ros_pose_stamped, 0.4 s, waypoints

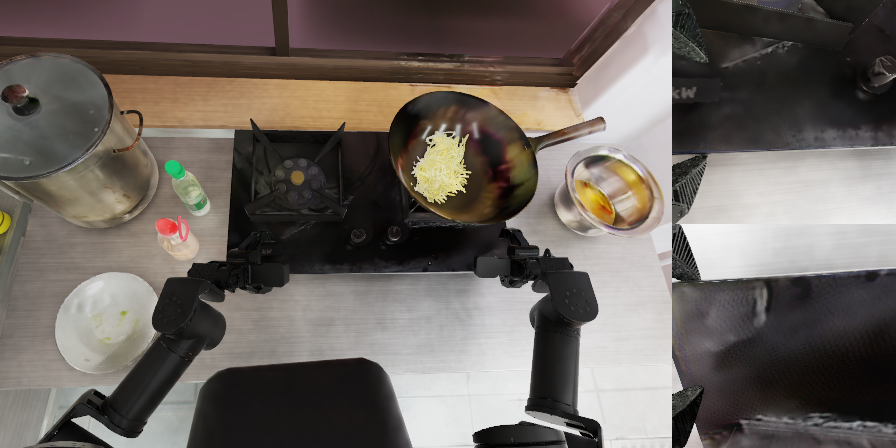R 407 -536 91, 39 -12 -91, 92 2 39, 87. L 397 60 108, 37 -41 -83, -92 -2 -40, 84. Camera 142 -9 1076, 33 -8 -94, -3 -100 8
right_pose: {position: {x: 0.4070, y: -0.5360, z: 0.0912}, orientation: {x: 0.694, y: 0.689, z: 0.099, w: 0.182}}
right_gripper: {position: 0.0869}
left_pose: {position: {x: 0.3969, y: 0.0602, z: 0.1082}, orientation: {x: 0.652, y: -0.700, z: 0.290, w: 0.006}}
left_gripper: {position: 0.0837}

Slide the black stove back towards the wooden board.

right_pose: {position: {x: 0.4391, y: -0.5329, z: 0.1132}, orientation: {x: 0.686, y: 0.689, z: 0.123, w: 0.201}}
right_gripper: {position: 0.0769}
left_pose: {position: {x: 0.4290, y: 0.0653, z: 0.1302}, orientation: {x: 0.650, y: -0.692, z: 0.315, w: -0.021}}
left_gripper: {position: 0.0801}
